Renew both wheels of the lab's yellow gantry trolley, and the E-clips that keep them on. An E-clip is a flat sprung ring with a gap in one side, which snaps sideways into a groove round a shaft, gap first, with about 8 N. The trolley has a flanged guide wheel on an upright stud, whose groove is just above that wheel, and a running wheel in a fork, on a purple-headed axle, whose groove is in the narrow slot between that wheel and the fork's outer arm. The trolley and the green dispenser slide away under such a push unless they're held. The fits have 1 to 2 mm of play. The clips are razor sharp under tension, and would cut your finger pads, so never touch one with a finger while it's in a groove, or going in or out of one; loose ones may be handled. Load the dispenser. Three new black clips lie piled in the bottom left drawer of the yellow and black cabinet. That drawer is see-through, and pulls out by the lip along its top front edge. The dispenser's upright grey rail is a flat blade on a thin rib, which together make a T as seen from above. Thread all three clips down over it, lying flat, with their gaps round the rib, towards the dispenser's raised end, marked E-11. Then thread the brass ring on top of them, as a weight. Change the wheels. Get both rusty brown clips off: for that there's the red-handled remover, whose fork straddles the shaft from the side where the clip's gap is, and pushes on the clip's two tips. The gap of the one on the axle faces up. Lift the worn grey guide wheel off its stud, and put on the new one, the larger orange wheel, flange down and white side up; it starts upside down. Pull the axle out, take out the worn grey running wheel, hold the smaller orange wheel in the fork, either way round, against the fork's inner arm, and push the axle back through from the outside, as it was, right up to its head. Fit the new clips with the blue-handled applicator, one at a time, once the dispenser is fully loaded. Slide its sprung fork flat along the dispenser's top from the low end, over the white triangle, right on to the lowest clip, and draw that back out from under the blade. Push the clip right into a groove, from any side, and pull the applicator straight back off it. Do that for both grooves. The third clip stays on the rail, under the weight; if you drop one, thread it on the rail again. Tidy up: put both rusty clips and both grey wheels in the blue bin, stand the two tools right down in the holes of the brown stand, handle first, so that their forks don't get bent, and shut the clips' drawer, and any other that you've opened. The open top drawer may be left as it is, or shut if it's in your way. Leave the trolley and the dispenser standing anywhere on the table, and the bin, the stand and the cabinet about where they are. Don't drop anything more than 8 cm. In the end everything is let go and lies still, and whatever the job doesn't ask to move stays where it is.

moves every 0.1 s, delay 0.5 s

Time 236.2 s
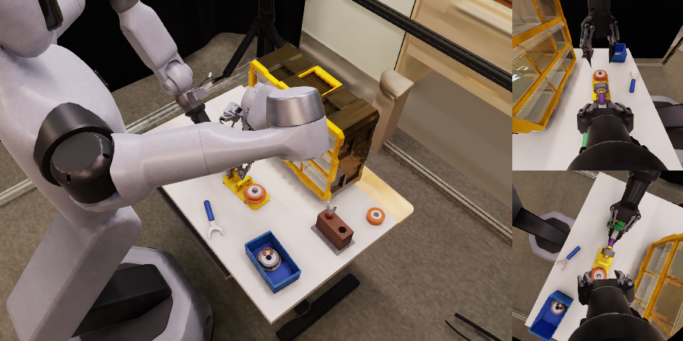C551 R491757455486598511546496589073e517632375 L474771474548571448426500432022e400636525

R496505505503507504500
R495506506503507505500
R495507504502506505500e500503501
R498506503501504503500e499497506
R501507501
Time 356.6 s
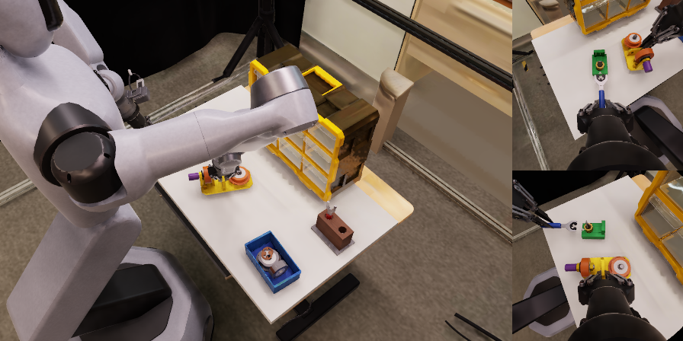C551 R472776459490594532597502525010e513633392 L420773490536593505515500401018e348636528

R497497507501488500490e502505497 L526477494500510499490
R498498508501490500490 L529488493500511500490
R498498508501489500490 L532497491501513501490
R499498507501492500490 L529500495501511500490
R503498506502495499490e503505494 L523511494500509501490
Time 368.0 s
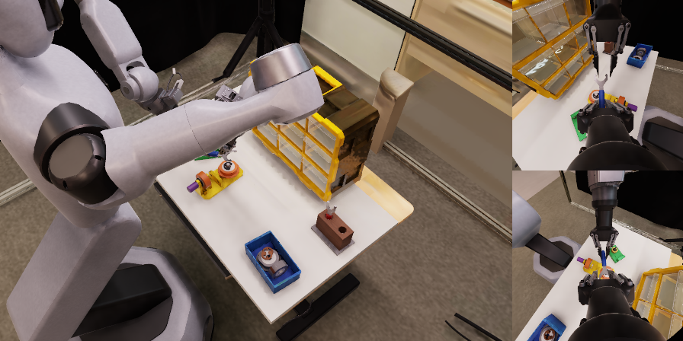C551 R473744464464591523537491592033e512615382 L464758470560578483464507407018e376634530

L498503499
hold
hold
hold
hold
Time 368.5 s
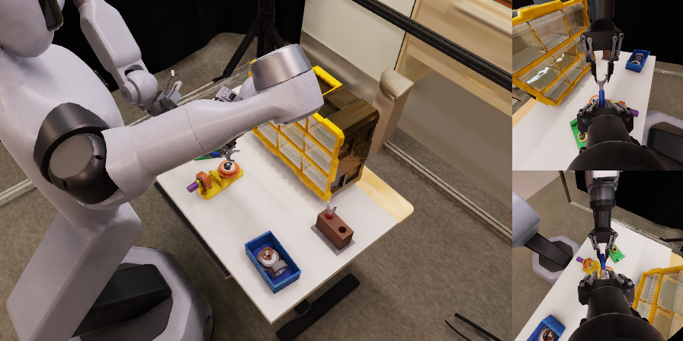C551 R473745464465591523537491592033e512616383 L466757469565574481462510408018e376636530

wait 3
R498507502
R495513504
R495511502
R497510501
R497511503
R496512502
R498508501e503510499
R499506501e503510497
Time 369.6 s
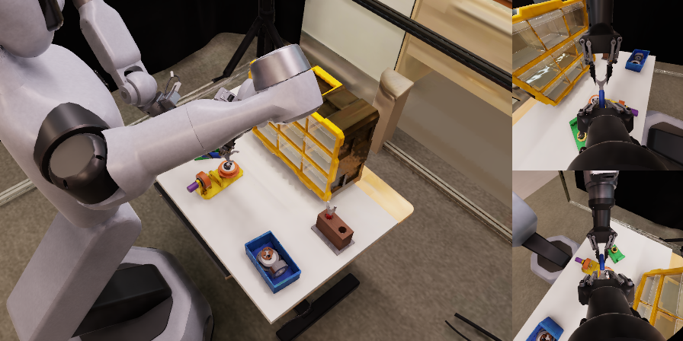C551 R472748465465591523537491592033e512617384 L466757468565573481462509408018e376637531

R497506502
R497508501
R497508501
R497507501
R499505501
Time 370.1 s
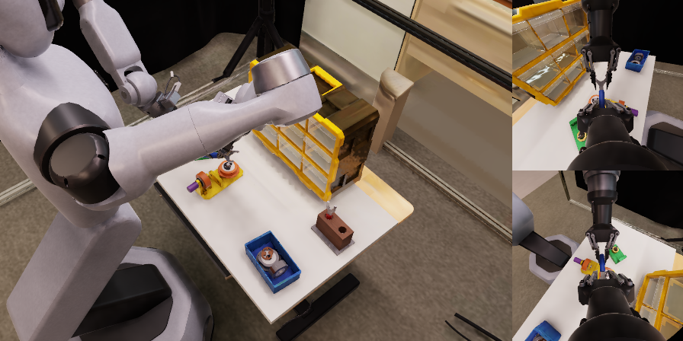C551 R471752466465591523537490592033e513621386 L466757468565573481462509408018e376637531

R500503500
R500501500500501500467
R500501500500501500467
R499501499500500500478
R499500500500500500483
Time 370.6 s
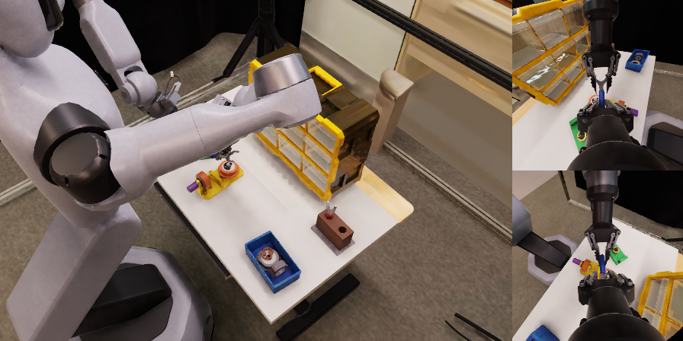C551 R470755467465591523537491592033e513623387 L466757468565573481462509408018e376637531

R499500500500500501483
R499500500500500501483
hold
hold
hold
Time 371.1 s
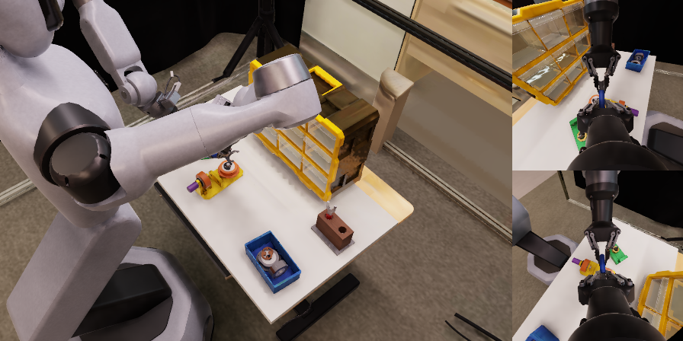C551 R470755467465591523537491592018e513624387 L466757469565573481462509408018e376637531

hold
L500500500500500500523
L501500500500500500523
L501500501500500500519
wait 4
L495494503
L490488504
L483481504
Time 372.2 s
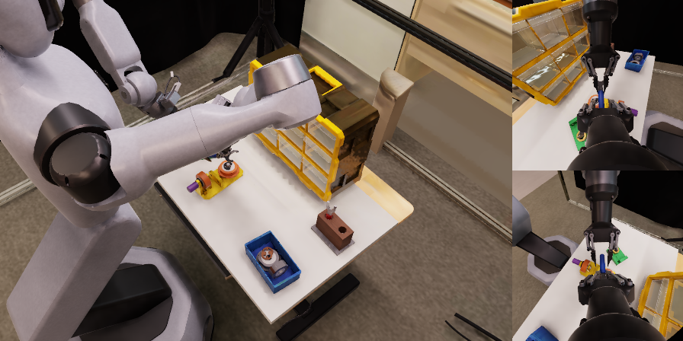C551 R470755467465591524537490592018e513624387 L466757468565574481462509408039e373636531

L478475505
R504493497 L473479496499504501460
R507485495e503493485 L471485486499508502460
R507484497e502492486 L478491488499507501473
R511481494 L483501482499507501493
R517477488 L484510475499508502500
R521476488 L483512471499508502500
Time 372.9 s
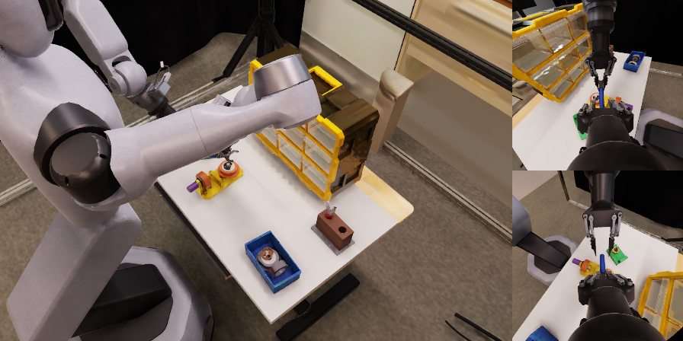C551 R470754466465591523538491592018e513623386 L457748470564574479460509409027e363631530

R522479487501497495490 L485515472499507502500e514512503
R524480485501494492490 L486518472499507502500e519515503
R524479484500494491490 L488518473499508502500
R526482483500493489490 L491521474499508502500
R526483482500492488490 L493524475499509502500
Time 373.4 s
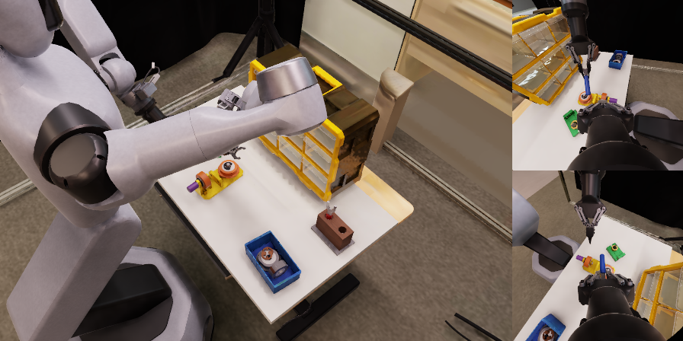C551 R477744462465591524538491592018e514617378 L448749460559575469447506415000e360630530

R521486484499493490490 L494523478499508502500
R522487484499493489490 L500523486499507501500
R526487482499492487490 L505524491499507501500
R520489486500494490490e495488486 L505520497500506501500
R521490485500494490490e495490486 L507513503500503501500
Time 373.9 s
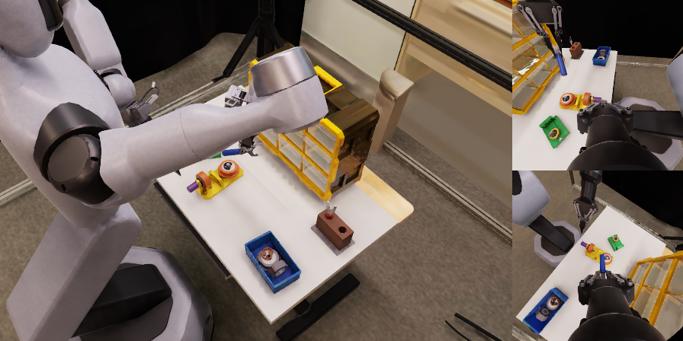C551 R491735453479596521525485596018e511607369 L442759446551576460435503424000e372636531

R525490482499493487490 L508510507
R519491487499495490490 L507507507
R519492486499494490490 L502504503
R527492482499492486490
R519493487500495490490 Le509496498
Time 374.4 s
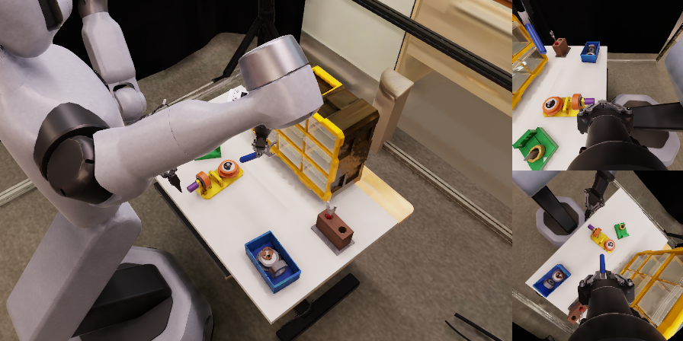C551 R503730446495598518510482598018e508598364 L443769441544577453427500431000e383642530

R518495486500495490490 Le510495498
R527494482499493486490
R517496486499495490490
R517497486499496490490
R526496482499494486490e496496490
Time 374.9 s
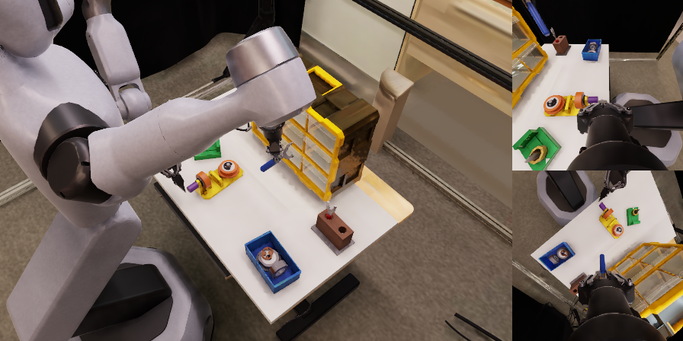C551 R514726438514598517496483599018e504593359 L445771443544577453428499431000e385643529

R518498486499495490490e498498491
R517500486500496491490
R526499483500494486490 Le507496498
R518501484499496490490 Le508496498
R517503485499496491490
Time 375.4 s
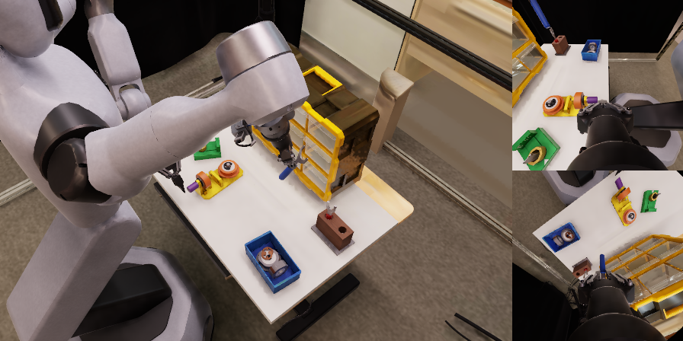C551 R528724430535592518482487597018e502589356 L445771443544577453427500431000e387642529

R526502484500494486490
R519505483499496490490
R516510482498497491490
R525510483499496488490
R521514481499496490490e512517500
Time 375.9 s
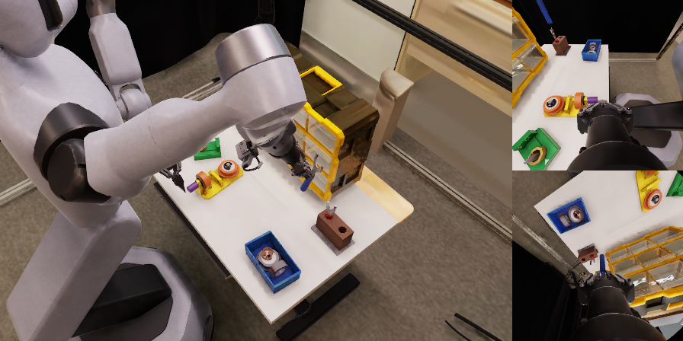C551 R538724424550584522472492596018e502589355 L445771443544577453427500431000e389641529

R520517483499498495490e513521489
R521522482
R523522484 Le506497499
R515514490 Le506497498
R508514494e508519487
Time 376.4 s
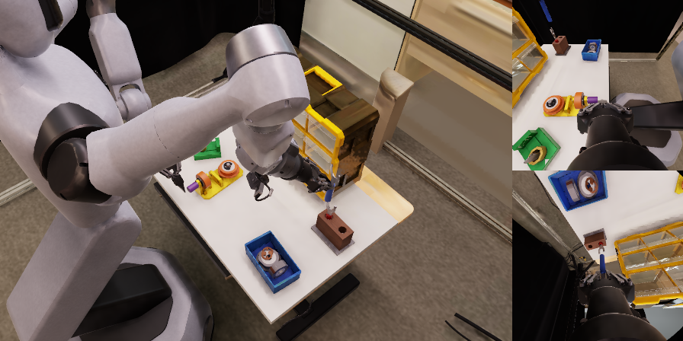C551 R550727416565571526463499593018e504593357 L445771443544577453427500431000e389641528

R505516497e509523485
R504518496
R504513499
R504509500
R502507500e504515487
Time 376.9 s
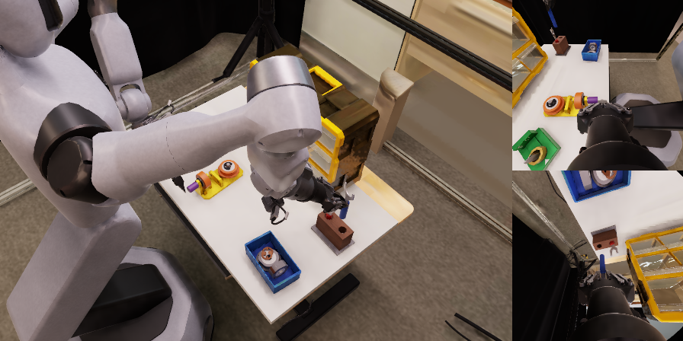C551 R559736410566571526463500593018e509601353 L445771443544577453427500431000e390640528

R501506502e504517483
R500508501
R500507502
R501506501
R500504502e502513487
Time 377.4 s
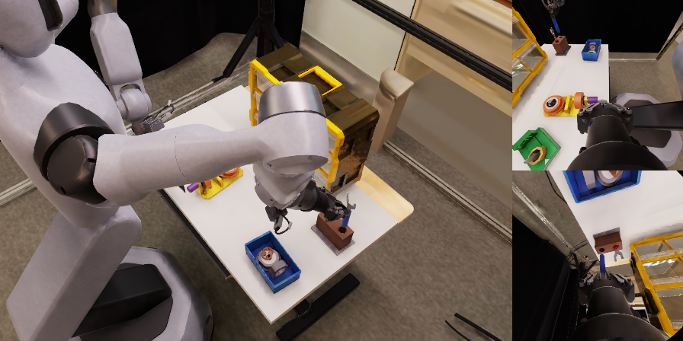C551 R560743408566571526463501593018e512609350 L445771443544577453427500431000e390640528

R500501503e501511487 Le505497499
Le505497499
R500499502
hold
hold
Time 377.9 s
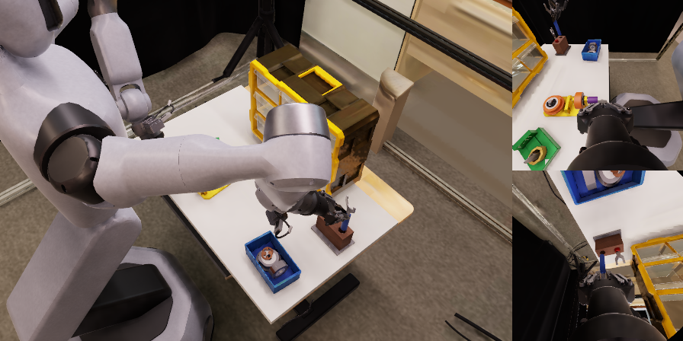C551 R561747408565571525463501593018e513614346 L445771443544577453427500431000e391640528

hold
R500503501 L502500501
R500506501 L503500502
R500506500 L502499502
R501503501e500511489 L503499502
Re500511485 L503499502
L504499503500501500500
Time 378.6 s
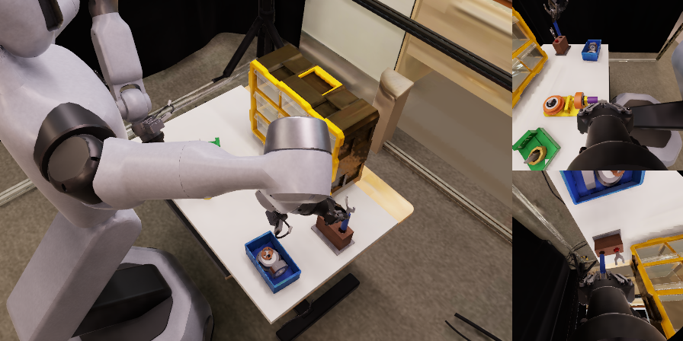C551 R560747408565571526464500593018e514617343 L445771443544577454428500431000e392640528

L504499503
L504500502
Re500505494
Re500504494
hold
